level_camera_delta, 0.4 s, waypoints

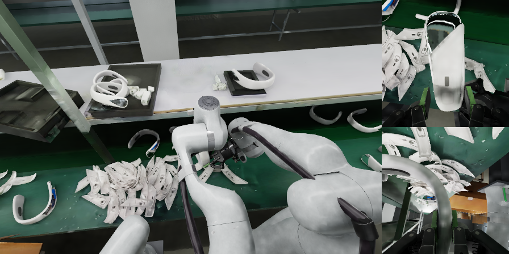R 55 844 456, -77 62 -17, 32 15 -94, 20. L 29 719 511, -5 97 24, 96 -2 28, 56. Camera 1073, -2 76 64, 100 3 0

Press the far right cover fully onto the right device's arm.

R499500500500500500480 L504498488498498500501
